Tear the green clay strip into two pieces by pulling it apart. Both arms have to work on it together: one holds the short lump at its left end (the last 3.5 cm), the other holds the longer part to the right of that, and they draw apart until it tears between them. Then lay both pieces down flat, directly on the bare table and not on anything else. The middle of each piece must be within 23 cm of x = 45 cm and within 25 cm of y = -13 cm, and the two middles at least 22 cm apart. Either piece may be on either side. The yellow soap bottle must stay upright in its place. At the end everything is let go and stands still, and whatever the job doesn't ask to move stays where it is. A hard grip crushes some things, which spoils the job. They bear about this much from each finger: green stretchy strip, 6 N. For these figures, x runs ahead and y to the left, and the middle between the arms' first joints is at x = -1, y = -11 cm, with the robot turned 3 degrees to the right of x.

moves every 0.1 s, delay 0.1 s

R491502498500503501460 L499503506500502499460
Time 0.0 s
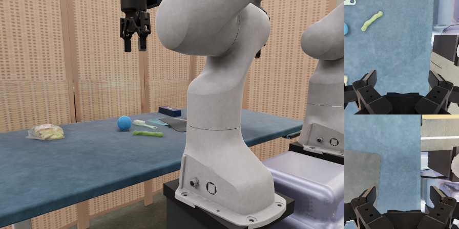C511 R577496512504600498557497418085e643410416 L471492442500600501559501419085e540409346

R481505495500505501460 L498507512500503499460
R468509491500509502463 L497512520501506498462
R457513488500512502471 L495518528501508497471
R452517487499513502480 L495521533500509495480
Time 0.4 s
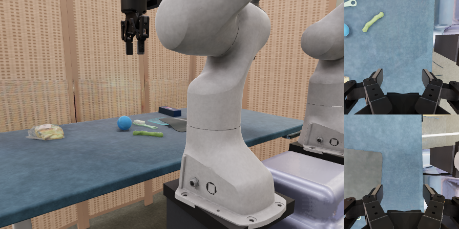C511 R572496511502600500553499415059e642409417 L470493444500600502557502418060e539409347

R450519487498514502489 L494523535500509494488
R450520488498514502500 L493524536500509494500
R450519489498515502500 L493524536501509494500
R450519490498515502500 L493524536501510494500
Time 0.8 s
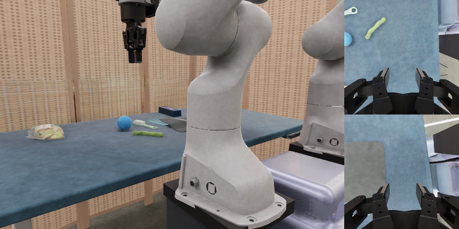C511 R559500507499600500542501409043e638407420 L469499453502600502550501413044e532405355

R449519490498515502500 L494524535501510494500
R449520489498515502500 L493524534501509494500
R449521489498515503500 L493525534501509494500
R449522488497515503500 L493526534501509494500
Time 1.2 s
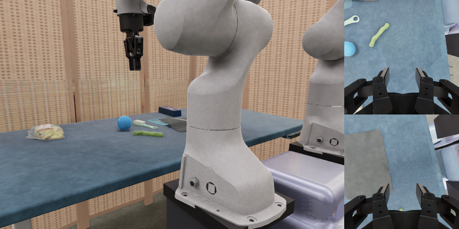C511 R545504504497600501528502404043e632404426 L468504461506600502542500409044e525402364

R450522488497514503500 L493526534501509494500
R449523489497514502500 L493527534501509494500
R449524489497515502500 L493528533501509494500
R449525488497515503500 L493528533501509495500
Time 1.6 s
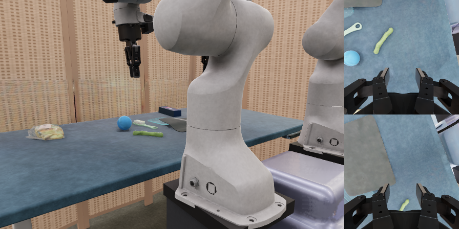C511 R532509500494600502515503401043e625402432 L467511469510599502534499406044e519401374

R449527488497515503500 L493530532501509495500
R450528489497515503500 L493531532501510495500
R451528490498515502500 L494531531501509495500
R453530492498515502500 L493532530501509495500
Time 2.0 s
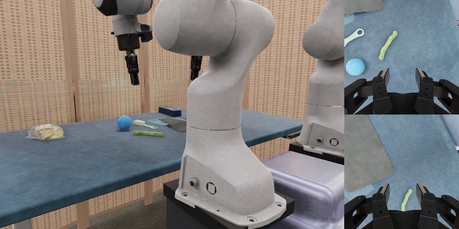C511 R519515496490600503501503400043e617402440 L466518476514599502526498403044e514402384

R453532493498514502500 L493532529502509495500
R454533493498514502500 L493533529502509495500
R455535494498514502500 L493534528502509495500
R455537493498515502500 L494535527501509495500
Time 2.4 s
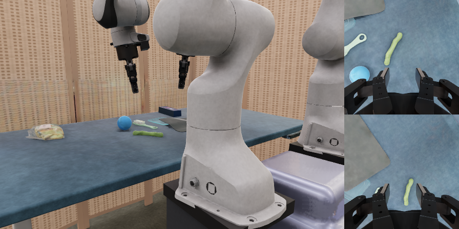C511 R507522493488599504487503401043e608402449 L465525482518598501517498402044e509404394

R456538493498515502500 L494536526501509496500
R459539492497514503500 L495536525501509496500
R462539492497513503500 L496534522502508496500
R468536493497511502500 L497530520502507496500
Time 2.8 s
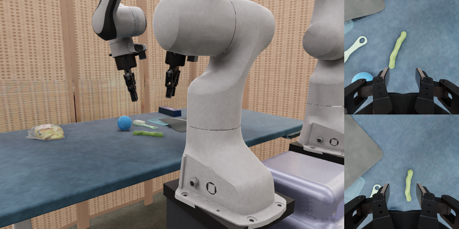C511 R496531491486599506473503404043e598406459 L463534488521598500509498400044e504407403

R473532495498509501500 L497526517502506497500
R477527497499508501500 L497522515502505497500
R481523498499507501500 L498518513502504497500
R485520498499505501500 L498516512502503498500
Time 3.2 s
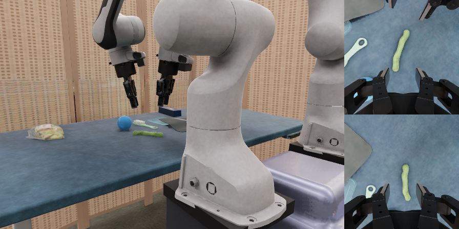C511 R490538490486599506466501406043e592409466 L463540490523597499503498400044e501410409

R488517499499504501500 L498514510502503498500
R489516499500504501500e483509501 L498513509502503498500
R490516499500504501500e483508499 L498513508502502498500
R490516498500504501500 L498513508502502498500
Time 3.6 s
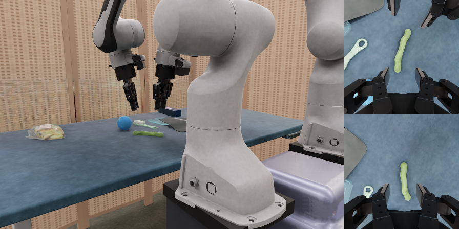C511 R487542490485599507461501408043e588412467 L463543492524597498500498400044e500412412

R491515496499504500500 L498513508501502498500
R492512498499503500500 L498511507
R494510499 L498509507
R495508500 L499508506
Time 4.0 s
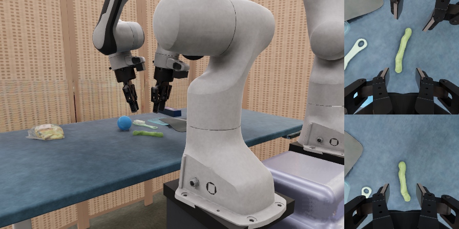C511 R486544489485599507459501409043e585413467 L463544493525597498499498400044e499413413

R496508500 L499507505
R496507500 L499506505
R496507500 L499506504
R496507500 L499506504
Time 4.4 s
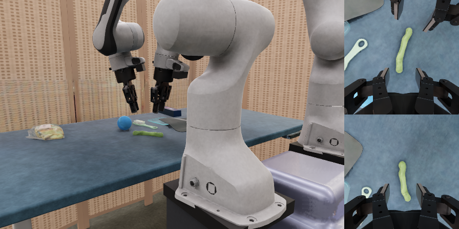C511 R486545489485599507459501409043e585413467 L463545493525597498498498400044e499413414

R497505500 L499505503
R498503500 L499503502
hold
hold
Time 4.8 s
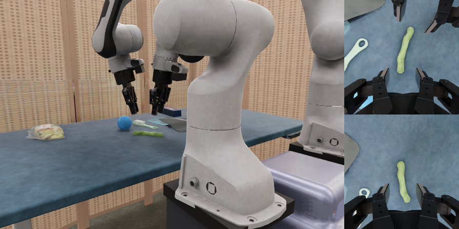C511 R485547489485599507458500409043e583414468 L462546494526596498498499400044e498414415

hold
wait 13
R501505500 L501504500
R501511501 L501510500
R501520501 L501520500
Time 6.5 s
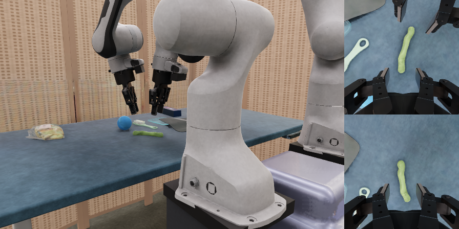C511 R485547489485599507458500409043e583414468 L462546494526597499498499400044e498415415

R501529500 L501529501
R500537499e475516500 L501536502
R499541499e472518498 L500539503
R498532497 L500531503
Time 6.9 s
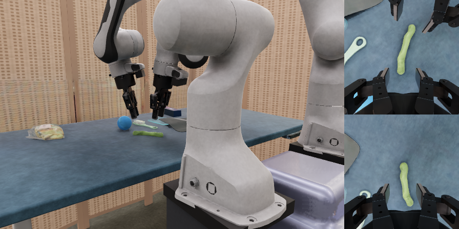C511 R485552490485598509458501409043e580416468 L463552494526597499499500400044e497416417

R497528497 L499528503
R496524499 L498524504
R496523501e481513495 L498522505
R496520501e483511493 L498519505
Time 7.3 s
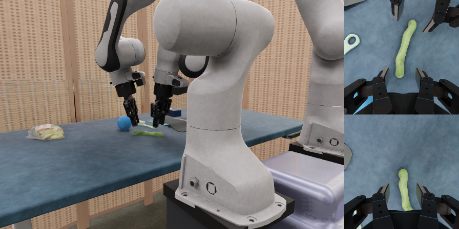C511 R486559490485599508457501410043e575419467 L463559493526597499499499400044e495419420

R495519500 L498518506
R495517498 L498517506
R495517500 L497517506
R495517501 L497517506
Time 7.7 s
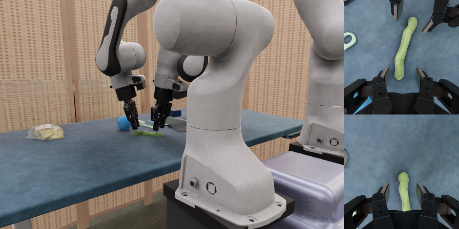C511 R486563489485599508457501410043e573421465 L463562493525597499499499400044e494420422

R495517502e485512495 L497517506
R494517502e484512494 L497516507
R493515500 L498513507
R493512500 L498511507
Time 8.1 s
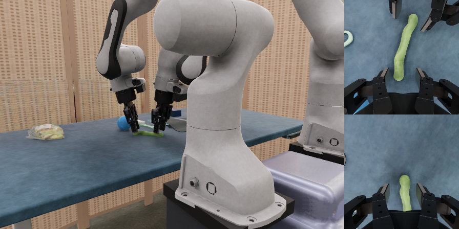C511 R487565490485599508457501410043e571422465 L463564493525597499499499400044e494422423

R494510500 L498509507
R494509502 L498508506
R495508502 L498507506
R495508502 L498507506
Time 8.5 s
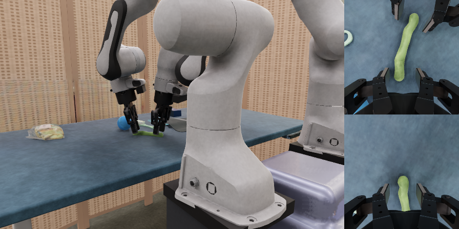C511 R486566489485599508457501410043e570423464 L463565493525597499499499400044e493422424

R495508501 L498507505
R496506500 L498506504
R497504500 L499504502
hold
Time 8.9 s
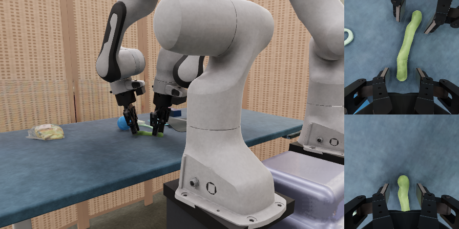C511 R485568490485599507458500409043e568424464 L462567495526597499498499400044e492424425

hold
R501498500 L500498500
R501498500 L500497499
R502498500 L500498499
R502498500 L501498498
R502498500 L501498498
R502498500 L501498498
R502498499 L501498498
R502498499 L501498498
R502498499 L501498498
R502498499 L501498498
R502498499 L501498498
R502498499 L501498498
R502498499 L501499498
R502499499 L501499498
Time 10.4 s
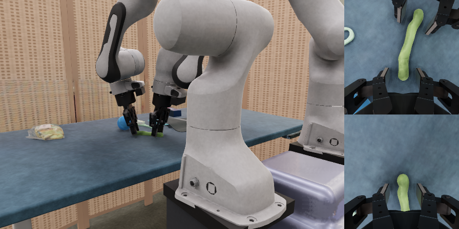C511 R484568490485599507458500409043e568424464 L462567495526597499498499400044e492424425

R502499499
R502500499
hold
hold
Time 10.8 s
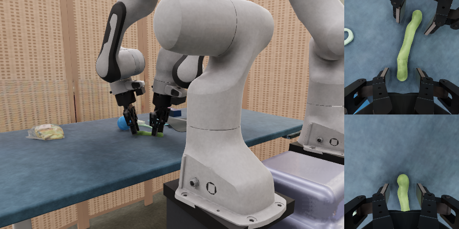C511 R485568490485599507458500409043e568424464 L462567495526597499498499400044e492424425

hold
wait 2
R501499500500500500472 L500500501500500500470
R501499499500500500472 L500500501500500500470
R501499499500500500476 L500500501500500500473
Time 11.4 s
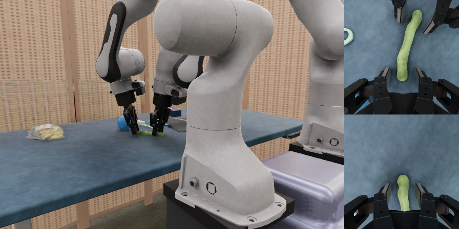C511 R485568490485599507458500409035e568424464 L462567495526597499498499400037e492424425

R501499499500500500485 L500500501500500500482
R503499499500500500494 L499500501500499500491
R504499498
R509497497500504500500 L498498502
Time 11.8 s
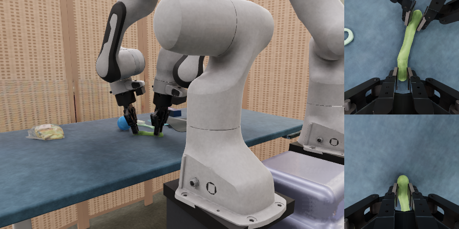C511 R485567490485599507458500409016e568424464 L462567495526597499498499400014e492424425

R513495496500507500500 L497495503
R519492494500512500500 L496491504
R523489492500516500500e511485473 L495487506
R528490490499513500500e513484472 L491487504
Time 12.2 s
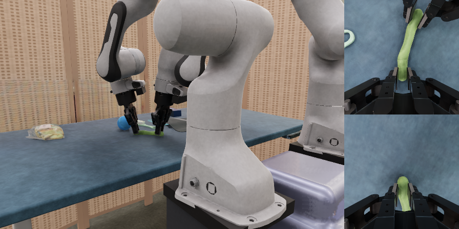C511 R487566490485598508453500412016e570422462 L463566495526596499498499400014e492423425

R532492488499508499500 L488489501500497500500
R532495488500502499500 L486493497499497500500
R530496492 L487496494499497500500
R527497495501496501500 L488498491
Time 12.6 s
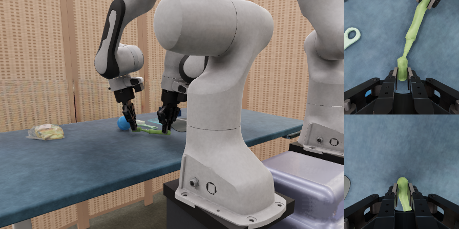C511 R495564486486599509445500416016e573418456 L461564496526597501499501400014e492422423

R526498495500494501500 L489498490
R523498495500492501500 L490498489
R521498496500492501500e511492499 L491498488
R517498496500493501500e510493499 L493498488498500499500
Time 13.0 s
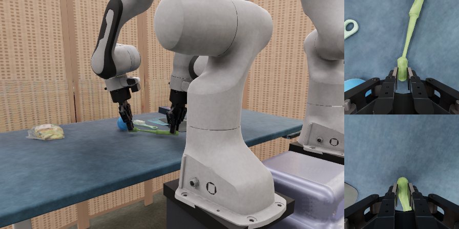C511 R502564484486599508449500414016e576416455 L457564494525597501501501400014e491422423

R515498496500494501500 L494498488
R511498495500495501500 L495498489
R509498495500496501500 L496498490
R507499496 L497497491
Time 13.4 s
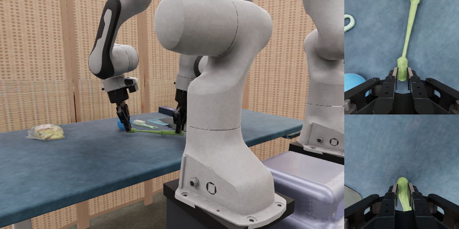C511 R507564483486599508454500411016e578414455 L455564492525597501502501400014e491422422

R505499498 L498497492
R504499499 L498497492
R504499499 L498497492
R504499499 L498497492499500499500
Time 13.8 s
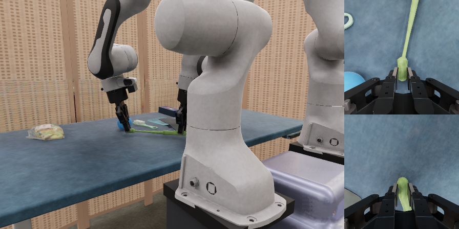C511 R509564482486599507455500411016e579414455 L455564491525597501502501400014e490422422

R504499499 L498497492
R504499499 L498497492
R504499499 L498497493
R504500498500498500500 L497497494
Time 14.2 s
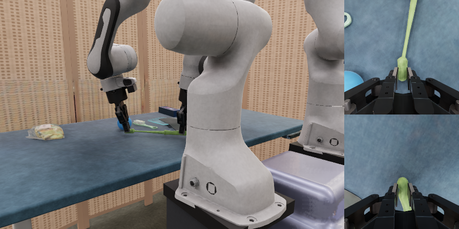C511 R510563482485599507455500411016e580413454 L455564490526597501503500400014e490422422

R505500498 L496497494
R506500498 L496497494
R507501498 L495497494
R506501498 L495497495
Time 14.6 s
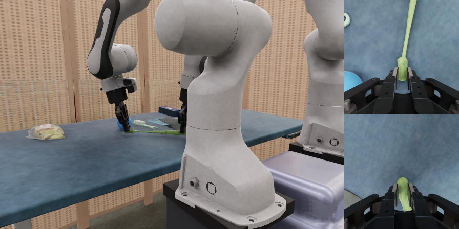C511 R510563481485599507456500410016e581413454 L455564490526597501503500400014e490422421

R504500498 L496497495
L498498496
R497498500 L500498497
R497498500 L501498497
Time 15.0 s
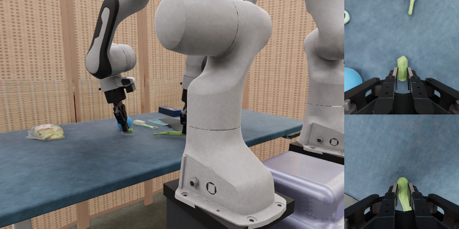C511 R512564481486599507456500410016e581413454 L453564489525597501503501400014e490422421

R497499500 L501499497
R497499500 L501499498
R498500500
hold
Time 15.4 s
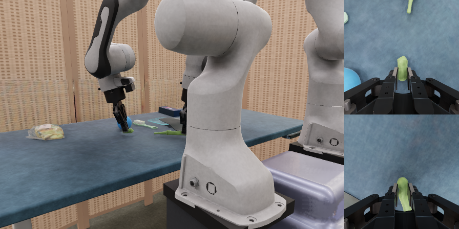C511 R512563481485599507457500410016e581412454 L453563489526597501502500400014e490421421

hold
hold
hold
hold
hold
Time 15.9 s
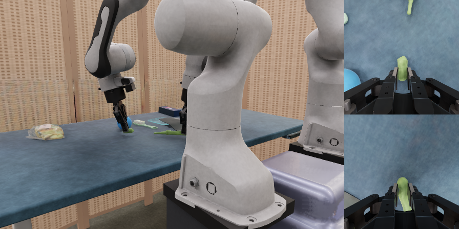C511 R512563481485599507457500410016e581412454 L454563488526596500502500400014e490421421

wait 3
R503500499 L499500499
R507500498 L497500498
R514501496 L495500495
R520500494 L493501492500499500500
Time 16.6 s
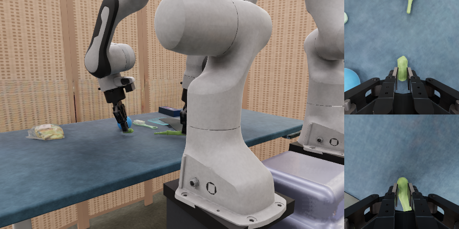C511 R512564481485599507457500410016e581412455 L453563488526597500502500400014e490421421

R522502492 L493504491
R521503492 L494506491
R518503493 L495508492
R512502495 L496507494
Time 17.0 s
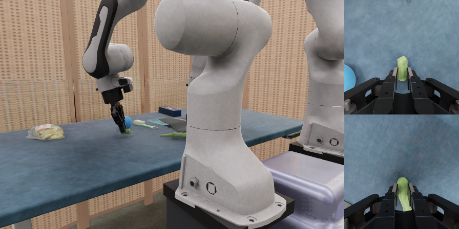C511 R518565479485599507457500410016e582412454 L452564486526597500503499400014e490421421

R510501496 L495508495
R508501497 L495508496
R508502497 L494509496
R508502497 L494510497501499501500
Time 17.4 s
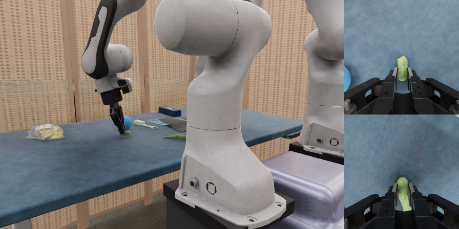C511 R521566478485599507457500410016e582412454 L451564485527596500503499400014e490421420

R508502497 L494510497
R508501498 L493510498
R506500498 L493509499
R504500499 L494508500
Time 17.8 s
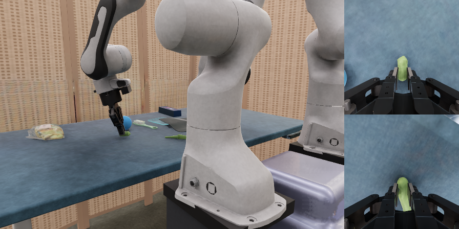C511 R523567477485599507457500410016e582412455 L451565483527596500504499400014e489421420

R504500499 L494508501
R503499499 L495508501
R503499499 L495508502
R503499499 L495508502
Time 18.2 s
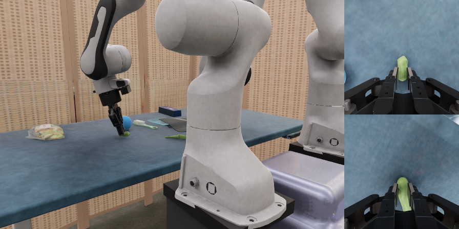C511 R523567477485599507457500410016e582412455 L450565483527596500504499400014e489421420

R503499499 L497506502
R502500499 L499504502
L500501503
L501499503
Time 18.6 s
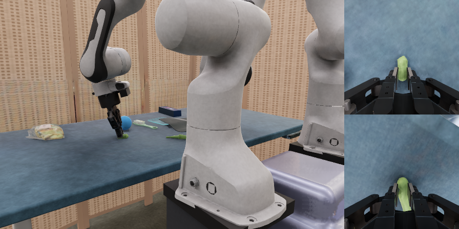C511 R524567477485599507457500410016e582412455 L449567483526597501504500400014e488422421

L501499503
L500499502
hold
hold
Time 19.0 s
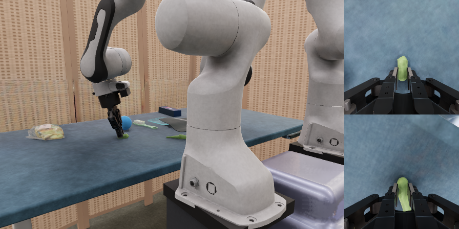C511 R524567477485599507457500410016e582412455 L449567483526597501504500400014e488422421

R500499500500500500528 L500499501500500499529
R500498500500500500528 L500498500500500499529
R500490500500500500525 L499490500499500499527
R501482499500500500516 L498482499499500500518
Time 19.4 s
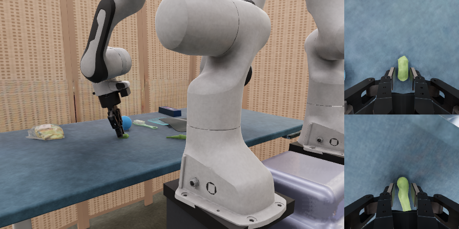C511 R524567477485599507457500410032e583411454 L449567484526597501504500400030e488422420

R502465499500500500508 L498464498499500499510
R503450499 L499448496
R504439497 L499435493
R505434494 L498429490
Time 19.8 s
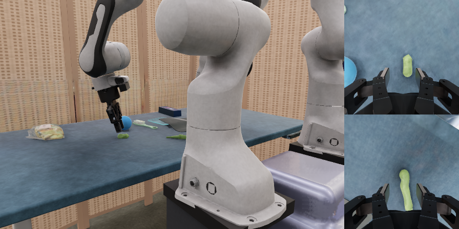C511 R523559478485599508458501409044e592408452 L448560486526596503504502400044e489420418

R507442494 L499438488496499500500
R508452495 L500449486496499501500
R507470497 L501468486495499501500
R507486499 L502484486495499500500
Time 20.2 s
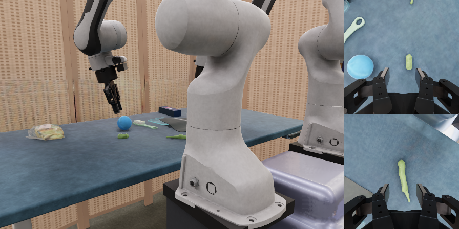C511 R523542476484599507458500409044e612402455 L447543487526596505503504400044e494413411

R506496502 L503494485494498500500
R505501503 L503498485494498500500
R504502505 L503498486495499500500
R503502505 L503498486495499500500
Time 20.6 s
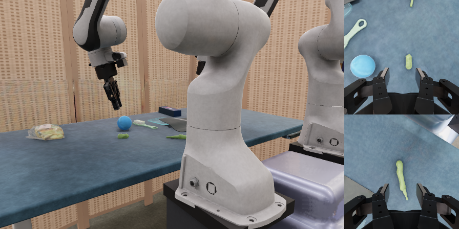C511 R524540475484598506458499409044e617402455 L447540486526596504503504400044e495412409

R502501505 L502497489496499500500
R500501503 L502496492
L502496496
L503496499
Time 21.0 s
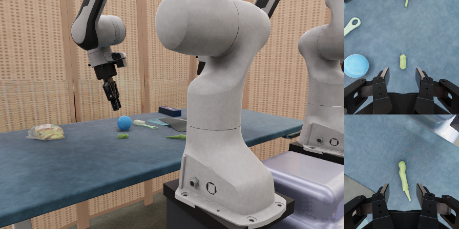C511 R525540476485599507457500410044e617402456 L447541483526596501504500400044e495412409

L502498500
hold
hold
hold
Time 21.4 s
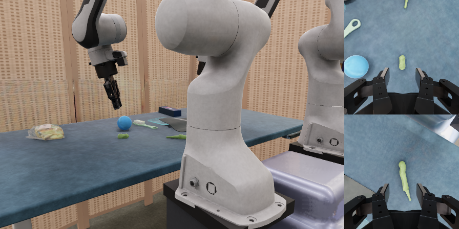C511 R525540476485599507457500410044e617402456 L448539483526597501504500400044e496411408

hold
hold
hold
hold
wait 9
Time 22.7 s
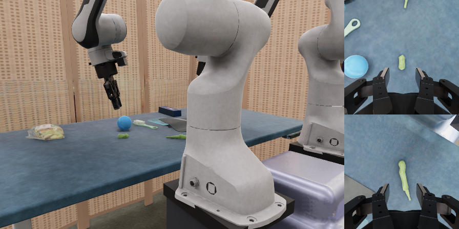C511 R525540476485599507457500410044e617402455 L448540483526596501504500400044e496411408

hold
hold
hold
hold
